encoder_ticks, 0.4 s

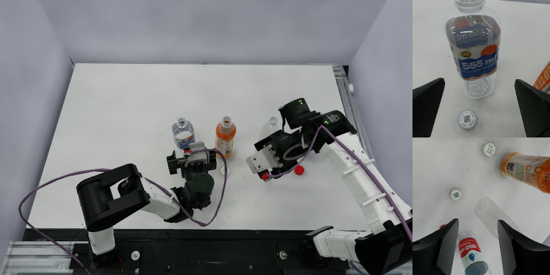R joints 23 74 75 -75 -25 -100, 230 -169 207, 7 49 -87, 79 50 35, 50. L joints -65 105 36 61 -76 -7, 296 64 117, 98 21 -3, 21 -98 -1, 91. Camera -157 9 958, 51 0 -86, 0 -100 0
2310,2890,2900,1197,1762,905,50,1310,3240,2460,2744,1178,1973,91

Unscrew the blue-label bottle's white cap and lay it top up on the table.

2308,2894,2897,1202,1758,911,50,1299,3197,2461,2694,1165,1963,92
